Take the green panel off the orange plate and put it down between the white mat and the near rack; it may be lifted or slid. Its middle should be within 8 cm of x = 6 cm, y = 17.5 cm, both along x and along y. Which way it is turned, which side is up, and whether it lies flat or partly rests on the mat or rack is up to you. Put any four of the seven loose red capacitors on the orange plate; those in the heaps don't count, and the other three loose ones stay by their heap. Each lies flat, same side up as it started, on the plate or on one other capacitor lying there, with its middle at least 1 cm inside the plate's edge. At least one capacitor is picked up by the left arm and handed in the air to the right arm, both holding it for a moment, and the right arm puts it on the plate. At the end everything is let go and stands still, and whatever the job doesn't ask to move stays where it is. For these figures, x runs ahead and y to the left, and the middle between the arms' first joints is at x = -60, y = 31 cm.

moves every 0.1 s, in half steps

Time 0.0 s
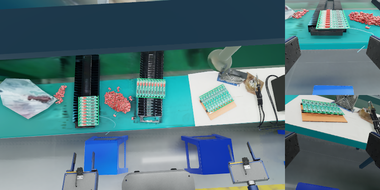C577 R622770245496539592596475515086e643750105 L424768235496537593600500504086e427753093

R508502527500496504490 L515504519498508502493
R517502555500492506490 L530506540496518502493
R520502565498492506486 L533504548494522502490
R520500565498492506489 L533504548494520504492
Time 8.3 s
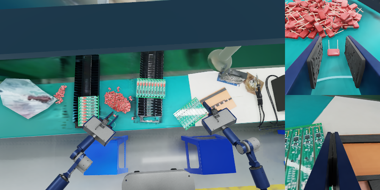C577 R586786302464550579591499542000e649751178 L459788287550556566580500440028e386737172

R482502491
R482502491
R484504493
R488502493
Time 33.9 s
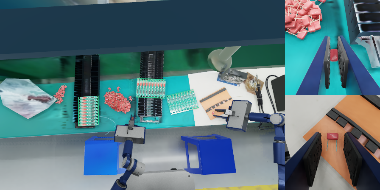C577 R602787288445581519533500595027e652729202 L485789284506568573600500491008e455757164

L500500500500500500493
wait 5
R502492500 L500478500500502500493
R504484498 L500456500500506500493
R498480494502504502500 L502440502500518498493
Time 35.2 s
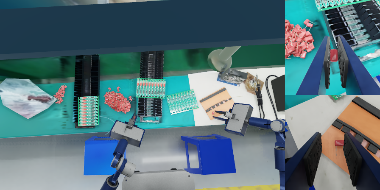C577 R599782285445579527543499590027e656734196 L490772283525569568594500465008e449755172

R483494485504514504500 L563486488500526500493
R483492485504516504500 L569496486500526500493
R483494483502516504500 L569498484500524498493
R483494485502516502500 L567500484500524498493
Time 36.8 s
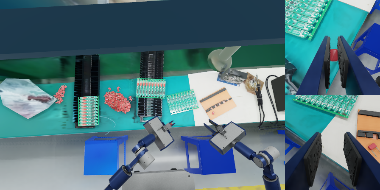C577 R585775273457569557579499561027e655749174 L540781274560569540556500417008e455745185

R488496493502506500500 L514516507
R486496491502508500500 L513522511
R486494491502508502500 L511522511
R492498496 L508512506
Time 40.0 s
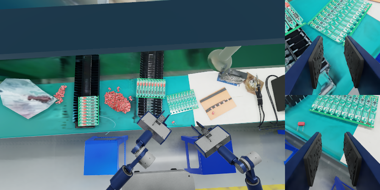C577 R568775271460568561583499555027e639756174 L528773286547568555576500435026e457744185

R474502500 L438500534500478500500
R474504500 L438500534500478500500
R474504500 L440500533500478500500
R474502500 L440500535500478500500
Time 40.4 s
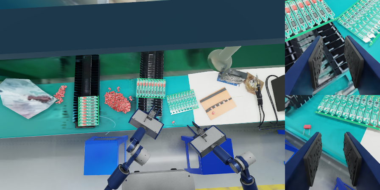C577 R562776271460569561583499555027e635756175 L515773293538568562586499449026e456745185

R474502500 L438500534500478500500
R474502502 L438500534500478500500
R474502500 L438500534500478500500
R474502500 L440500535500478500500
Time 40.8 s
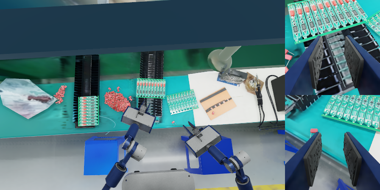C577 R557777271460569561583499555027e630757176 L502773300527569567593499463026e455744186

R474504500 L440500535500478502500
R474502500 L438500534500478502500
R474504500 L438500534502478500500
R474504500 L440504533502478500500
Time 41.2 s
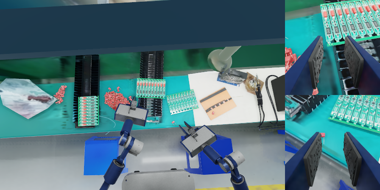C577 R552778271460569561583499555027e625757176 L489773308515569571598500479026e455742188

R474502500 L440508533500478500500
R474502500 L440510535500478500500
R474502502 L440512535500478500500
R478506505 L440516533500478500500
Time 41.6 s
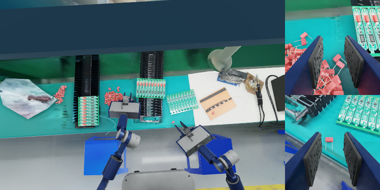C577 R546779271460569561583499555027e621757177 L476776315503569572600499496026e454739191

R482508505 L444516531500478500500
R490506503 L467510518500486502500
R496506504 L473508516500490502500
R496508506 L471512518500490500500
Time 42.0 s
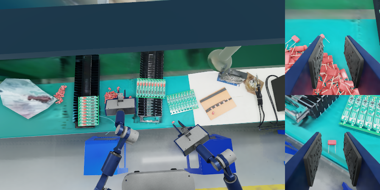C577 R544780272460569561583500555027e619757177 L469779319495569572600500507026e454736194

R496506506 L471510518502490500500
R496504504 L477508515500492500500
R498504504 L487510513
R498504504 L493510512
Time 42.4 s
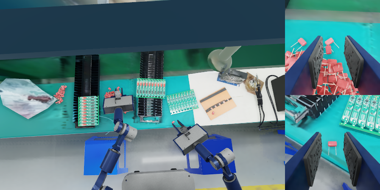C577 R544781273460569561583500555027e618757177 L465782322492569572599500512026e453733197

R498504502 L495510510
R498504502 L498506508502498500500
R498504502 L498506508
L498506506
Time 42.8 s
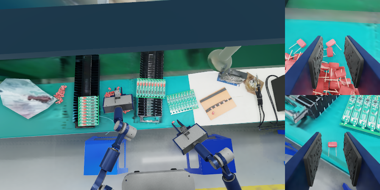C577 R543782274460569561583500555027e618757177 L464783324491569572599500512026e452732198

R500502502 L498506506
R500502504 L498506508
L498504504
hold
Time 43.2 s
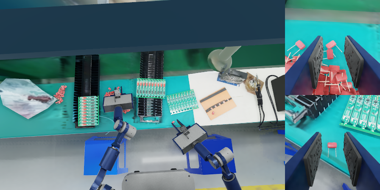C577 R543782274460569561583500555027e618757177 L464784325491569572599500512026e452730199

hold
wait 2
R496512506 L497510510500500500505
R491524510 L495516516500498500505
R491524510 L493512516
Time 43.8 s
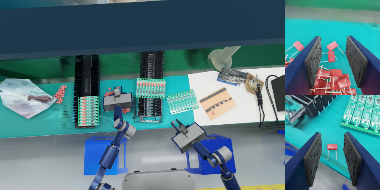C577 R542785275460569561583500555027e617757177 L463787326490569572599500513031e452728201

R494518508 L495508514
R496514506500498500500 L497506512
R498510504 L498506508
R498506502 L500502506
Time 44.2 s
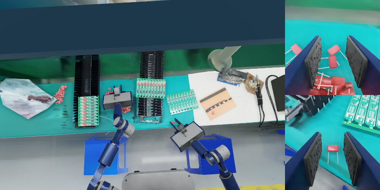C577 R541788276460569561583499556027e617757177 L462788328490569572599500514031e452724203

R498506504 L500504504
R496508506 L498504506
R496508506 L498504506
R498506504 L500504506
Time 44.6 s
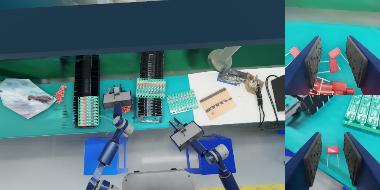C577 R541789277460569561583499556027e616757178 L462789330490568572599500514031e452721205

R498504504 L500502504
R500500500 L500500500
R500500500 L500500500
L500506498
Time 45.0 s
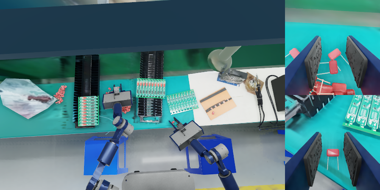C577 R540789278459568561583499556027e616757178 L462789330490568573599500514031e451721205

hold
hold
hold
R500500500500500500473 L500500500500500500470
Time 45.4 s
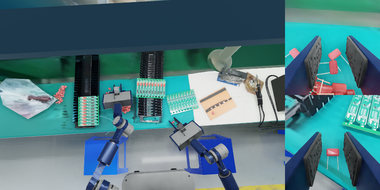C577 R540789278459568561583499556021e616757178 L462789330490568573599500513023e452721205

R500500500500500500473 L500500500500500500470
R500500500500500500486 L500500500500500500486
R500500500500500500486 L500500500500500500486
R500500500500500500486 L500500500500500500486
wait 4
R502486500 L506480496
R502472500 L510460493500502500490
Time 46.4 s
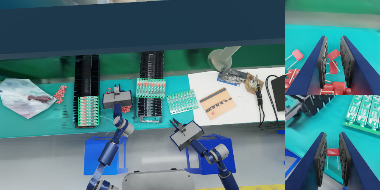C577 R540788277460569560583499556015e616757178 L462786330490568573599501513015e452723203

R518472503 L529460478498506498490
R532478506 L544470464498510498490
R542482508 L550474461500510498490
R544484509 L548472461500510500490
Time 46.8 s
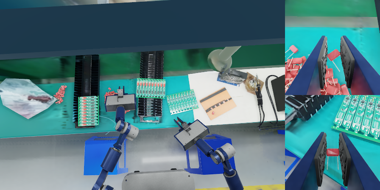C577 R546783279459568560583499556015e620756180 L470778323495568573600500506015e454732197

R544486509 L552472461500512500490
R544484509 L552476459498512498490
R544486509 L555484457498512498490
R546486509 L556486459500512500490
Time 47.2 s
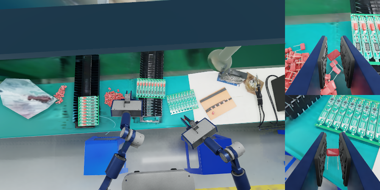C577 R556780280459569560583500556015e627755181 L481773315502568573600500497015e458737192

R546488509 L557494457500512500490
R546490509 L557500457500512500490
R546494509 L557502457500510500490
R546494509 L557502457500510500490
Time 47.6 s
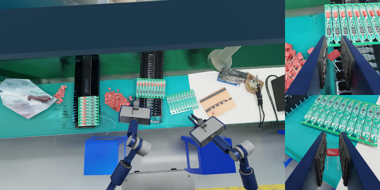C577 R565778283459568561583499556015e634754181 L494773306508568572599500489015e462741186

R546496509 L557502457498512500490
R548498509 L557502457498512500490
R548498509 L557500457500512500490
R548500509 L557502457500512500490
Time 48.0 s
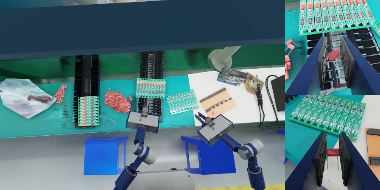C577 R575777284459568561583499556015e641752181 L506773297515569571598500480015e465744181

R548502509 L557502457500512498490
R548502509 L557502457500512498490
R546502509 L555502457500510500490e526506471
R546502509 L555500457500510500490e526504473
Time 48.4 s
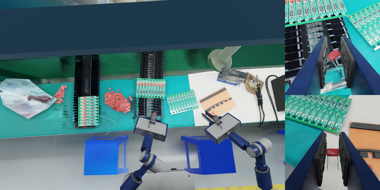C577 R584777286459568561583499556015e647750180 L517773288521569570596500472015e469746175

R548502509 L557500455500512500490
R548502509 L557502457498512500490
R546502509 L557504457498512500490
R546504507 L556508459500512500490
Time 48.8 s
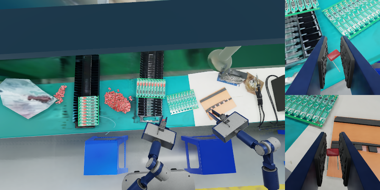C577 R594778288459568561583499556015e652749179 L529774279527569567593500463015e472747171

R548504509 L542530468500514500490
R548504509 L527548478500514500490
R528502504 L511534489500508500490
R526502504 L506530504
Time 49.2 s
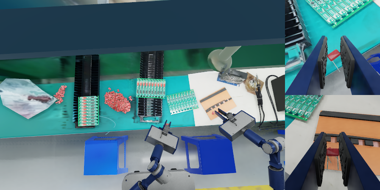C577 R602778289459568561583499556015e656747178 L534781275532569565590500456015e471749168

R532502506 L505534512
R528502506 L503530510500502500490
R522506507 L503518510
R520510509 L502512508
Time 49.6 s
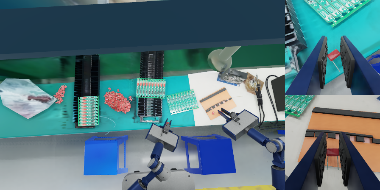C577 R607779291459568560583499556015e658746178 L535786277532569565589500455015e470749169

R518510507 L502510506
R512506505 L502508506
R504506504 L502504504
R498508506 L502502504
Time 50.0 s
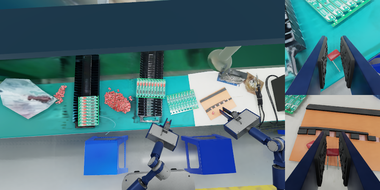C577 R609781292459569561583499556015e658746178 L535787278532569565589500455015e470749170

R498508506 L502504502
R498508504 L502504502
R498508504 L502502502
R496508506 L500502504
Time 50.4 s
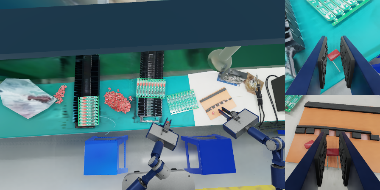C577 R608783293459569560583500556015e657746178 L535788279532569565589500455015e470749170

R498504504
hold
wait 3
R498506504
R494512508
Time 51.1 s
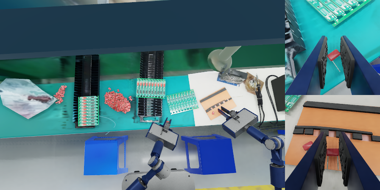C577 R608784294459569560583500556015e657747179 L535788279532569565589500455015e470749170

R494512508
R496508506
R498506506
R498506504
